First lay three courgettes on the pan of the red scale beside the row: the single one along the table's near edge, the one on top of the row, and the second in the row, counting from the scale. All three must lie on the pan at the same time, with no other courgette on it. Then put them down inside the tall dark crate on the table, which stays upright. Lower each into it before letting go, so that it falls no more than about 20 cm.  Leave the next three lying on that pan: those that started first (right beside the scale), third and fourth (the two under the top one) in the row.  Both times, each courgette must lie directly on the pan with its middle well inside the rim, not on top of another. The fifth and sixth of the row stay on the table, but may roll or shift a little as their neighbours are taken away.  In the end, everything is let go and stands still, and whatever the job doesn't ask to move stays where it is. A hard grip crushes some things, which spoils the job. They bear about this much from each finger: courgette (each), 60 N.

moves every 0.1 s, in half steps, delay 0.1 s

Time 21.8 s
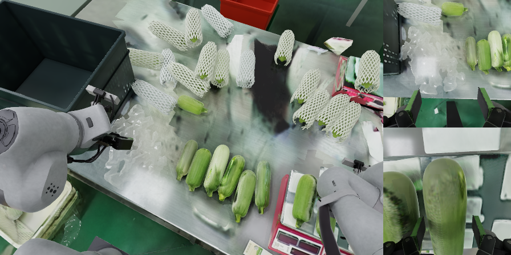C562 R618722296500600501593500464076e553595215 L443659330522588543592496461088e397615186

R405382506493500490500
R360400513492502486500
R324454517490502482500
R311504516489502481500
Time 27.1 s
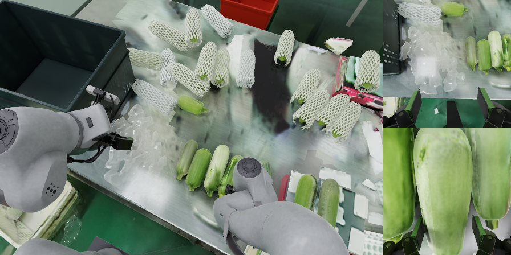C562 R548753303513599494593486467076e540601230 L443659330522588543592496461088e397615186

R502508506502498504460
R502506504501500502460
R501504502501500502460
R500502500501502502460
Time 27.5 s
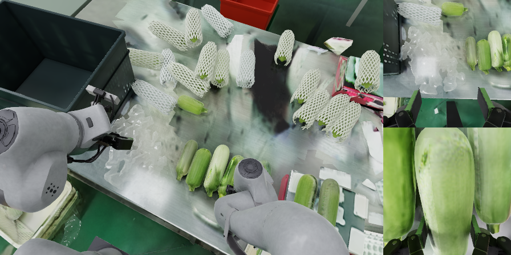C562 R548754304512599496594487468066e541601231 L443659330522588543592496461088e397615186

R501474502501502502460
R503448501501502502460
R513402499
R524356494
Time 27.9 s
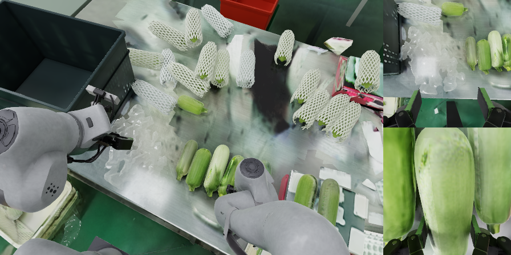C562 R548753304511599495594488468066e541600230 L443659330522588543592496461088e397615186

R545310487503502501490
R558280477
R582280462505502502490
R597294452506502504490
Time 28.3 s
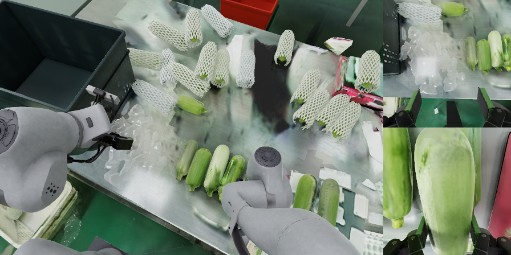C562 R555734305509599494594490467066e541595218 L443659330522588543592496461088e397615186

R621330443506502504490
R639362438506502504490
R651400437504504505490
R657426439504504505490
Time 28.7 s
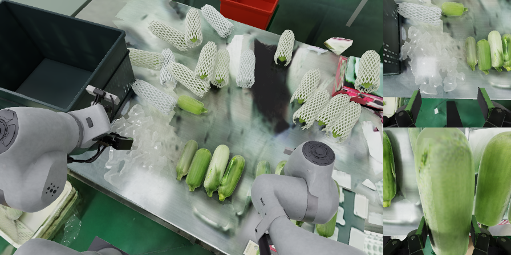C562 R576712298507600496594492467066e542590201 L443659330522588543592496461088e397615186

R660446442505504507490
R662458447505502507490
R661464450502502506490
R664472455502502506490
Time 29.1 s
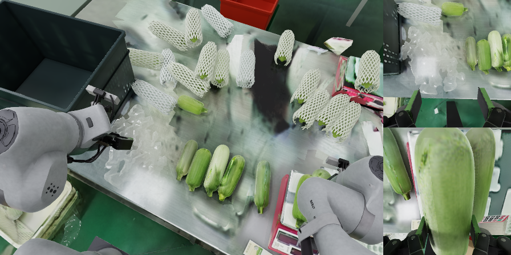C562 R602708288504600499594496465066e545590197 L443659330522588543592496461088e397615186

R657486465501502506490
R651498472501502506490
R615520485
R581538496
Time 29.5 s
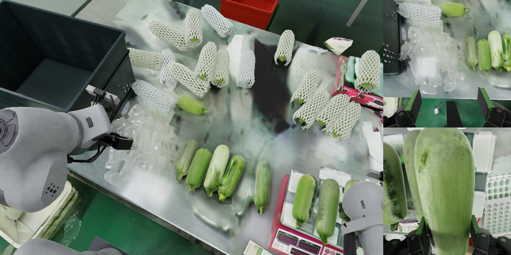C562 R627708280501600500593499464066e551591201 L443659330522588543592496461088e397615186

R541538509
R519530518
R506506519
R501486517
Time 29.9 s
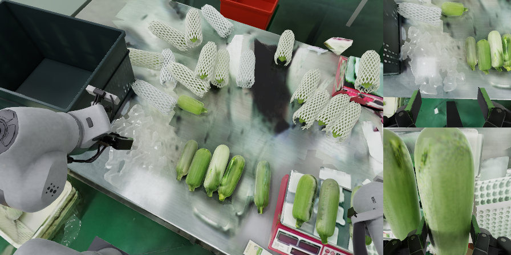C562 R634717278500600498593499464066e556594209 L443659330522588543592496461088e397615186

R499474518
R498468516
R498470516
R496470515
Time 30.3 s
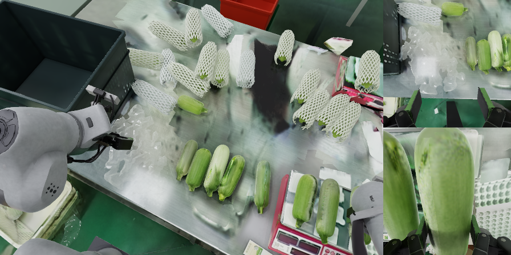C562 R635718279500600498593499464066e557595211 L443659330522588543592496461088e397615186

R494474511
R490478507
R487484501
R488488497
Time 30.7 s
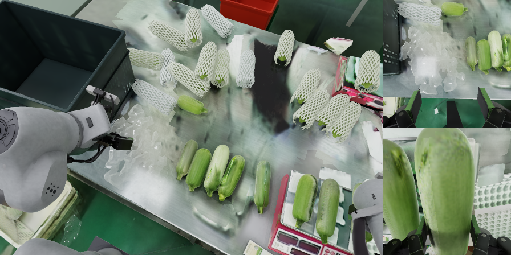C562 R636716281501600500593499464066e557594211 L443659330522588543592496461088e397615186

R491492495
R493498494
R496502495
R496506495
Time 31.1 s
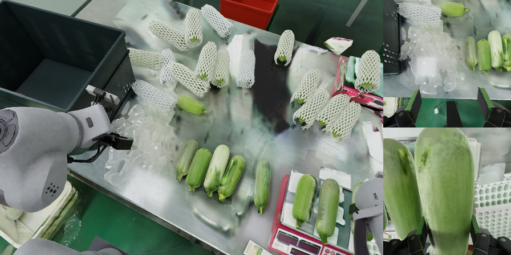C562 R635714281500600500593500464066e556594209 L443659330522588543592496461088e397615186

R498506494
R498504496
hold
hold
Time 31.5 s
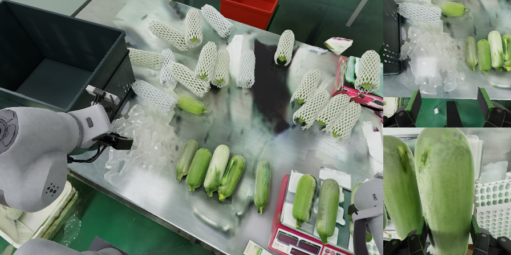C562 R634715280500600499593500464066e556594209 L443659330522588543592496461088e397615186

hold
hold
hold
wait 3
R499528498
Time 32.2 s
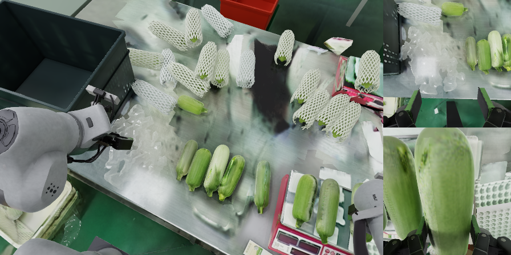C562 R634715280500600500593500464066e556594209 L443659330522588543592496461088e397615186

R497554499
R497566499
R500570500498502501490
R504562505
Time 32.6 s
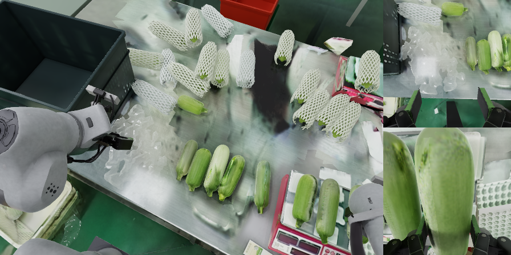C562 R633719279501600501593500463066e556594210 L443659330522588543592496461088e397615186

R508554509
R511540510
R510528513
R509520511498496501514
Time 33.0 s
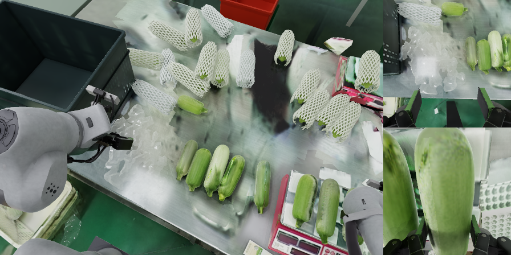C562 R633724278501600500593500462066e557595212 L443659330522588543592496461088e397615186

R509516511498496501511
R509516511498496501511
R507516512498496501509
R504494509
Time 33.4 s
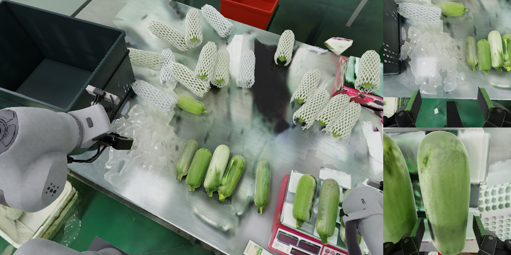C562 R634724279501600501593499462077e558595212 L443659330522588543592496461088e397615186

R501470506495498504500
R488432512493502499510
R475400517491506493510
R438388538482516477510
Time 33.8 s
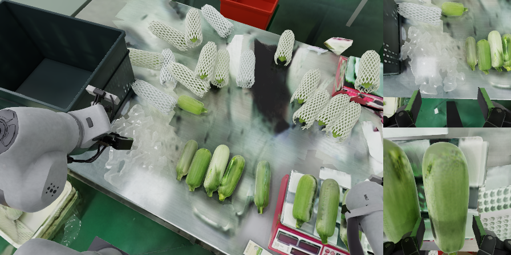C562 R634720282501600501593499462081e557595212 L443659330522588543592496461088e397615186

R404388555475526463500
R374420572469532454500
R364450583470534450500
R379484578470532452500
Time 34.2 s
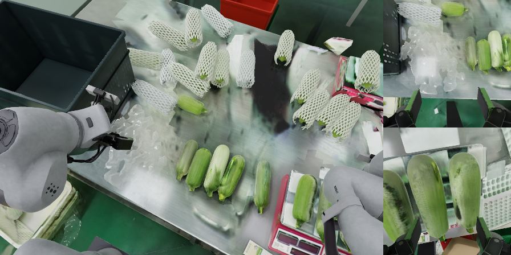C562 R620705293517598489586480453087e550593208 L443659330522588543592496461088e397615186

R399502574470532452500
R437524562476524465500
R463540555483516475500
R494546537488510483500
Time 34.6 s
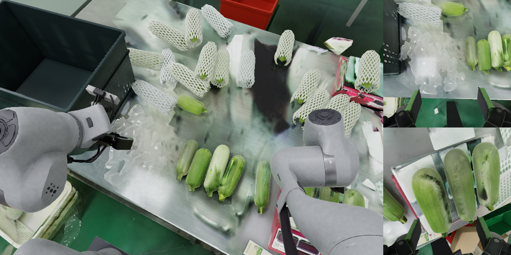C562 R599704304532592476574460446087e545594215 L443659330522588543592496461088e397615186

R512542519490506487500
R521524504493506488500
R522510499495504489500
R521500498496502491500
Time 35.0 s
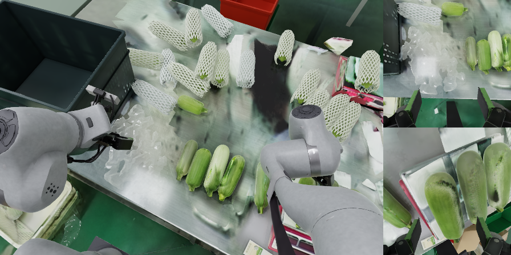C562 R596710308533590472572457445087e546597223 L443659330522588543592496461088e397615186

R519498498496502491500
R518498497496502491500
R520500496496502491500
R515502495497502493500
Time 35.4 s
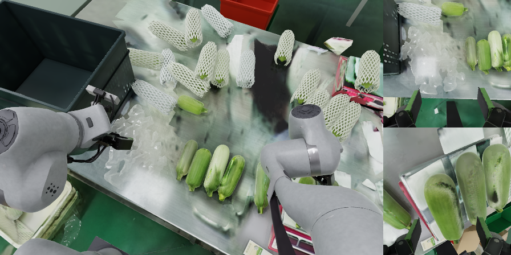C562 R597710309534590472571456445087e546597223 L443659330522588543592496461088e397615186

R512502497496502495500
R506502499
R504502500
hold
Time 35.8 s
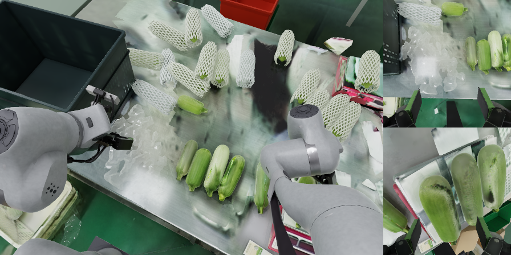C562 R599710308536588470569453445087e546598224 L443659330522588543592496461088e397615186

hold
hold
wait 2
R488496498505482507500
R480492498510464513500
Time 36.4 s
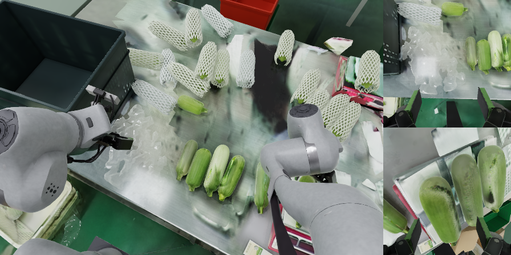C562 R599710308537588470569453445087e546598224 L443659330522588543592496461088e397615186

R472490495512452519500
R467486484514450522500
R470482476512464517500
R474484474508478514500
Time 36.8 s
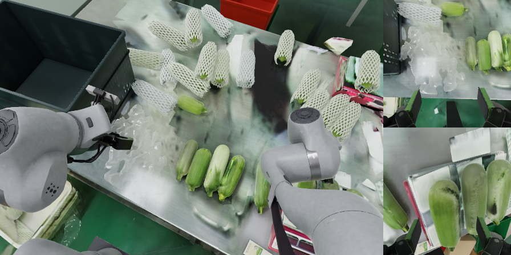C562 R598710311536591480581459458087e546596221 L443659330522588543592496461088e397615186

R477488477507486510500
R479494483506490508500
R481498486506492508500
R483498486503494507500
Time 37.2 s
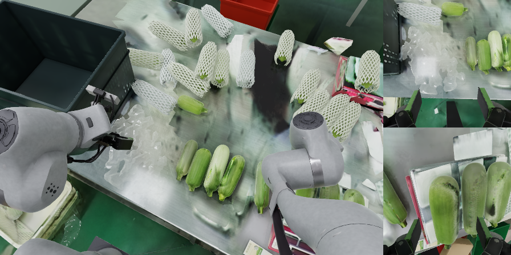C562 R597709310536592483584461462087e545595217 L443659330522588543592496461088e397615186

R485496485503496507500
R488496488502498506500
R492496492
R495498498
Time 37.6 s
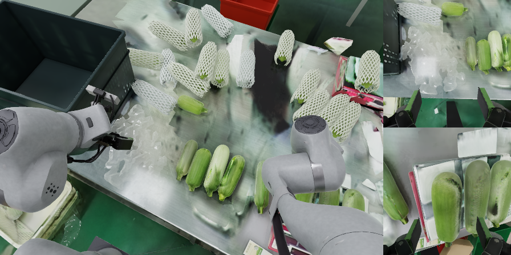C562 R595708308533593485585464463087e545594214 L443659330522588543592496461088e397615186

hold
R500504504
R502504504
R502504504
R502504504
R502504504
R502504504
R502504504
R502504504
R502504504
R502504504
R502504506
R502502506
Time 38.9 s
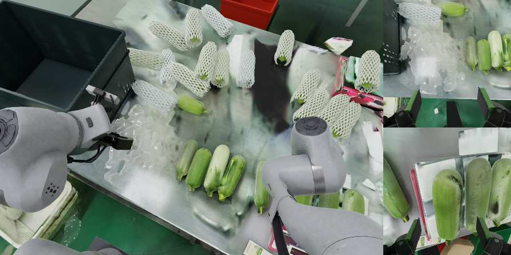C562 R594708307533593485586464463087e545593213 L443659330522588543592496461088e397615186

R502500506
R502498506
R502498506
R502498504
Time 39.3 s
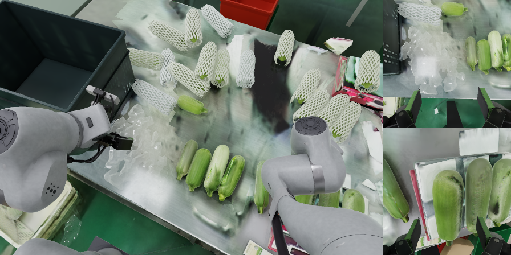C562 R594709308533593485586464463087e545593214 L443659330522588543592496461088e397615186

hold
hold
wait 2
R512526497503500507500
R523552497507500517500
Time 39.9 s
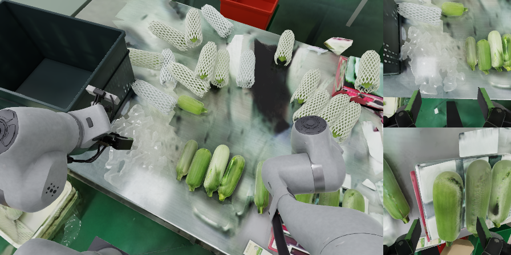C562 R594709308532593485586464463087e545594215 L443659330522588543592496461088e397615186

R530578494509500520500
R534596488508498518500
R526584484506498513500
R513566486503496507500
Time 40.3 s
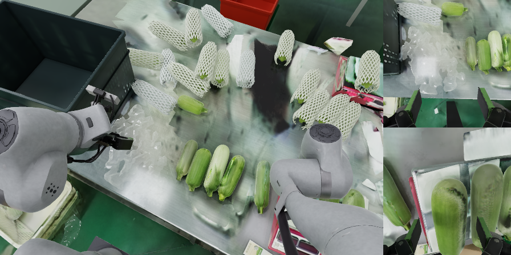C562 R599718308524596489588473460087e548595218 L443659330522588543592496461088e397615186

R504546489502496504500
R499532492
R499518492
R498510490
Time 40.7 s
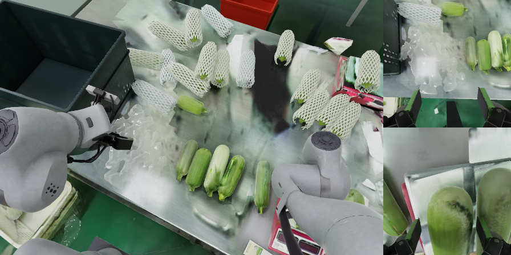C562 R600726308522597489588475460087e550597222 L443659330522588543592496461088e397615186

R498504490
R498502490
R498500490503496501460
R498500490503496501460
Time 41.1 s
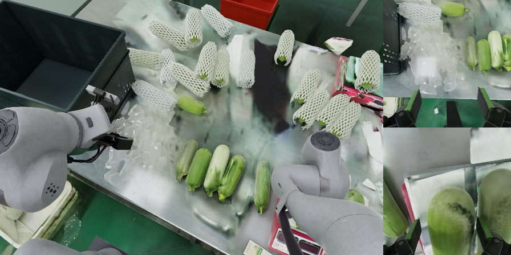C562 R600727308522597489588475460087e550598223 L443659330522588543592496461088e397615186

R498500490503496501460
R496498491501496502460
R495496489500498500460
R495496489500498500460
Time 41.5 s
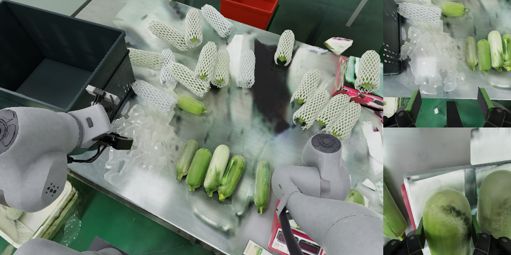C562 R601727308522597490589476461067e550598222 L443659330522588543592496461087e397615186

R485472496500500500460
R474446500
R447412519502500506490
R420378537505502511490
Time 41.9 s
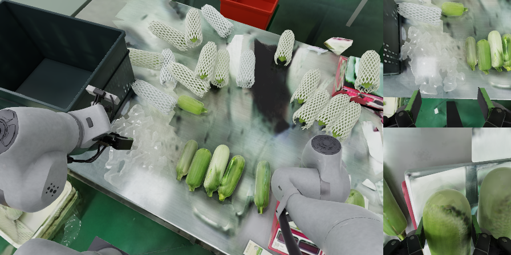C562 R599727307521597490589477461067e549597221 L443659330522588543592496461087e397615187

R387358562515502530490 L523502508489504490500
R368350579525502548490 L547504517478510479500
R358360590531502561490 L580508529463516466500
R356372591532502564490 L602510539451524458500
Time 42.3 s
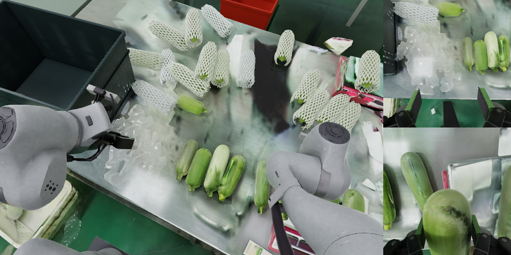C562 R582712314503600499591497458067e546594214 L445659330527588540591490461087e396613190

R353386594532502564490 L615514548445526454500
R350392597533502566490 L618514556443528455500
R347394599533502566490 L619514558442528456500
R343392601534502568490 L616512557443528455500
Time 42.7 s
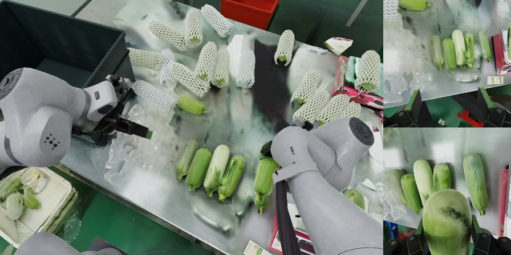C562 R559698327468593518584536459067e544592210 L461661334552584514580458457087e392601210

R341390601534500568490 L614508557444526457500
R339390602535500570490 L612506556446526456500
R346394602531500567490 L610506557449526457500
R352400601530500565490 L609506560450526456500
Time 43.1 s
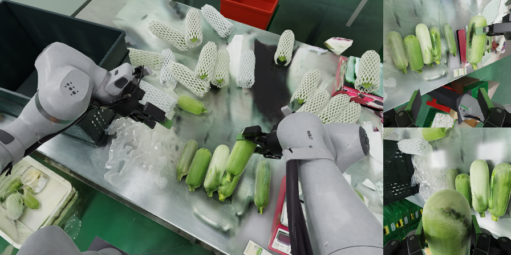C562 R536685338439571535564570468067e543592211 L478662339571568483560428464087e398592237

R373414594525498557490 L598510560457522462500
R391426586521496550490 L588514558462520468500
R420440572516496537490 L567514549473516479500
R440446563513496529490 L550512539482512484500
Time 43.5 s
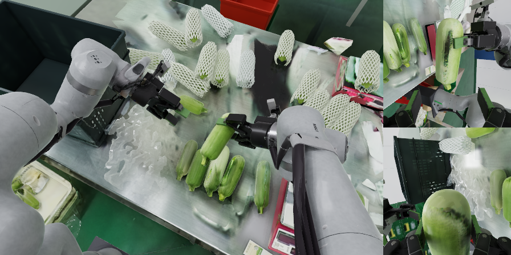C562 R518677347424548544542588477067e542593214 L492662345581545462539411478088e418591259

R461454550509496520490 L527504527492508491500
R474458540506496515490 L508494518495504493500
R479462533505496511490 L496486511498502494500
R480462530504496509490 L492484508499500494500
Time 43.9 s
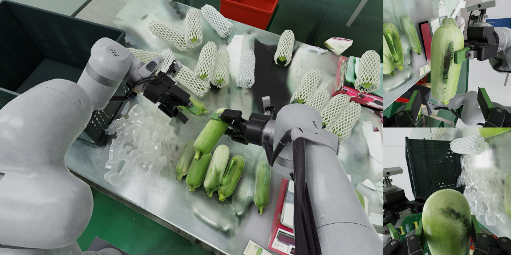C562 R514675351421541545536591480067e543594217 L498665348580540455536408481088e429594269

R480464530504494509490 L492486506499498494500
R480464530502494510490 L495490504498498494500
R484468529503496507490 L497492503
R491478524 L498496501
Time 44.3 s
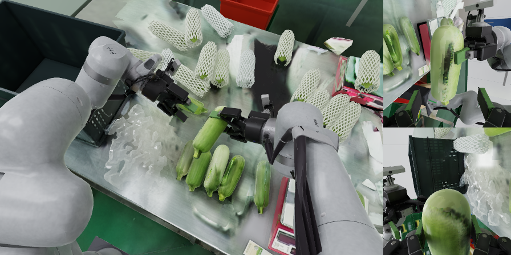C562 R513673352419539545534592482067e543595218 L497663348581539456534408482088e429594269

R496486515
R499492507
hold
L501504502
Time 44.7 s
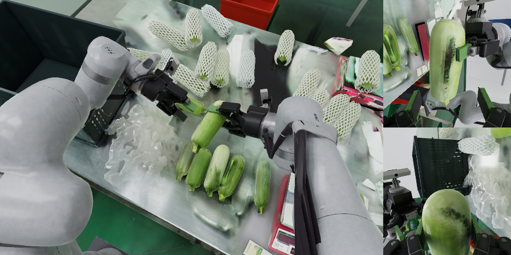C562 R512671355418537544533593483067e543596220 L497663349581538456533407482088e429594269

R500500496 L501504502
R500500496
R500500496
R500500496
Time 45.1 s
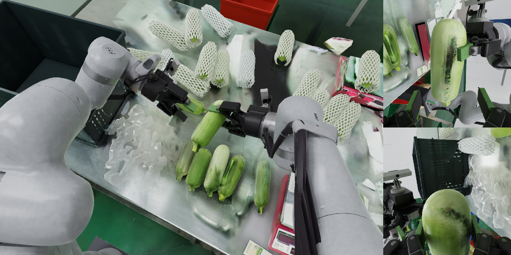C562 R512670355418537544532593483067e543596220 L497663349581537456533407482088e429594269

R500500496
R500500496
R500500496
R500500496 L523512492506506498500
R500500496 L544526485510512493500
R500500496 L569538472512516493500
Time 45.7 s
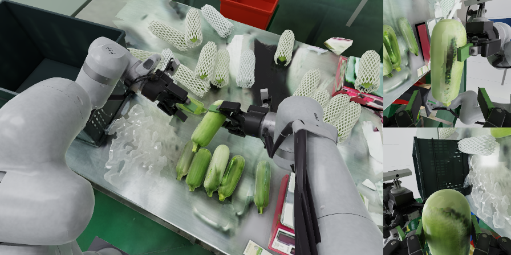C562 R512670355418537544532593482067e543596220 L497664348581537455532407481088e430594270

R500500496 L584548462513518494500
R500500496 L575544463510512498500
R500500496 L563536469506506499500
R500500496 L544524476
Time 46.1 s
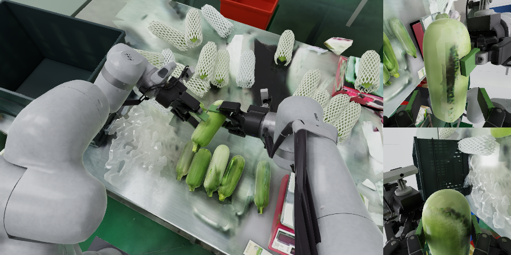C562 R512670355418537544532593482067e543596220 L507669344578537450527407474088e434596271

R500500496 L532518479
R500500496 L521512484
R500500496 L513510486
R500500496 L510508487
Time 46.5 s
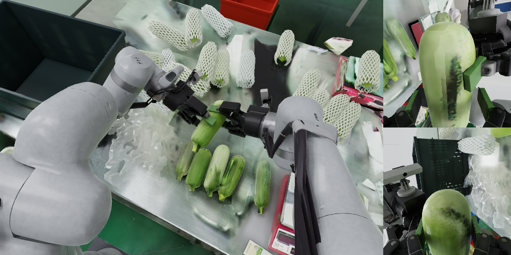C562 R512670355418537544532593482067e543596220 L511671342578537449526407473088e436596271

R500500496 L510508487
L510506487503496501460
L508506488503496501460
L508502488502496499460
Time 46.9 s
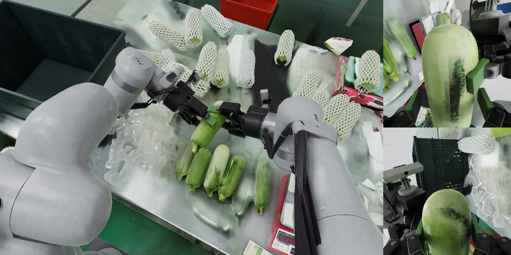C562 R512671354418537544533593482067e543595219 L512672342578537450527408473079e436596271

L503500488502498499460
R499494503 L502500490503498501460
R499494503 L502500490503500501460
R499494503500500500520 L502500490501500502460
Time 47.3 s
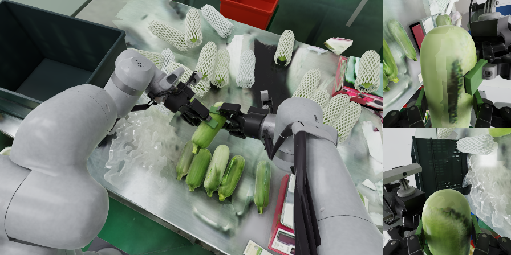C562 R512671354419538544533593482067e543595219 L512672342579537451527408473068e435596270

R499496503500500500520 L500502491
R499498503498500501520 L500504491
R501500502498500501517 L500502491
R523496492 L474488511
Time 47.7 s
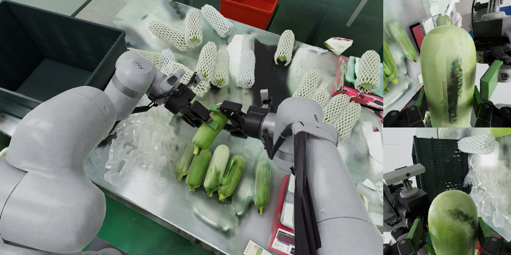C562 R512670354419537544533593482085e543595218 L513672341579538452527408472068e434595269

R544488481 L450476526
R579482461499500498485 L413460551503500507490
R611482443498500494485 L381446573507498512490
R639502424489498479485 L355428598517494525490
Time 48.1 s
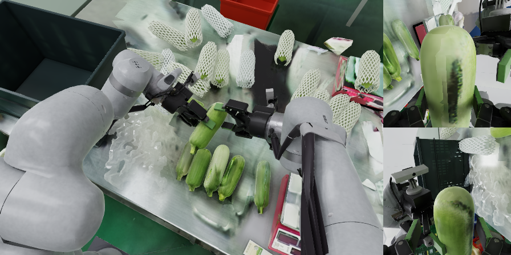C562 R517666352418537545532593483081e544594216 L509673343579540453529409472068e433595269

R652524408480496465500 L343418611524488535490
R652546404476496456500 L341414617528484545490
R650558404475496452500 L343414620530482548490
R646570409474496450500 L346420623532480549490
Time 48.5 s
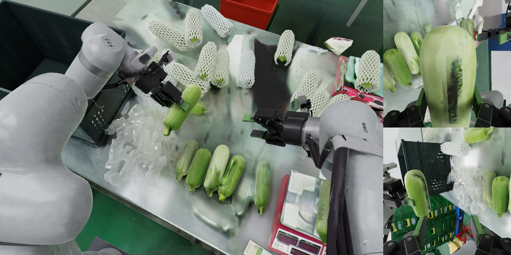C562 R540666341426554540548584476072e545592210 L486666358573558464546420462068e428594269

R644580409471494449500 L347428625531478552490
R645586411471494449500 L346436628531478552490
R646586415472494451500 L345438626531478552490
R648586419472494451500 L340442624532478554490
